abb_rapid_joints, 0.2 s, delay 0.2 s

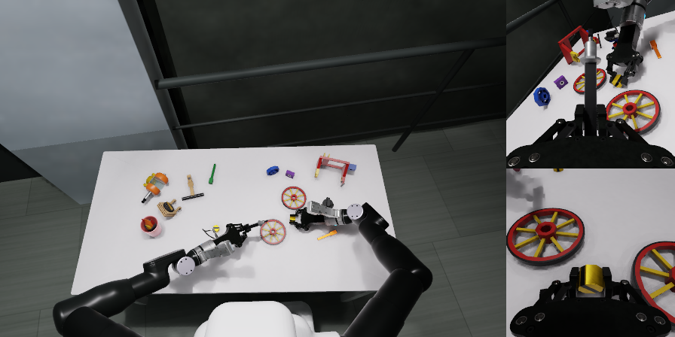R joints 60 44 -101 -54 59 -28 49, 460 -188 17, 17 84 -51, 98 -20 0, 25. L joints -57 60 100 -111 -29 -8 9, 399 4 131, 50 -83 -25, -83 -37 -42, 12. Camera 50 -2 1277, 46 -3 -89, -6 -100 0
T_ROB_R: MoveAbsJ [60.0,44.4,-100.9,-54.0,59.0,-27.5,48.9], vmax, fine, tool0;
T_ROB_R: g_MoveTo 24.5;
T_ROB_L: MoveAbsJ [-56.9,59.8,100.4,-111.5,-28.6,-7.6,8.8], vmax, fine, tool0;
T_ROB_L: g_MoveTo 11.9;

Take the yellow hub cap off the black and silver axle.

T_ROB_R: MoveAbsJ [59.8,44.1,-100.8,-53.5,59.1,-27.8,49.0], vmax, fine, tool0;
T_ROB_R: g_MoveTo 11.8;
T_ROB_L: g_MoveTo 0.0;
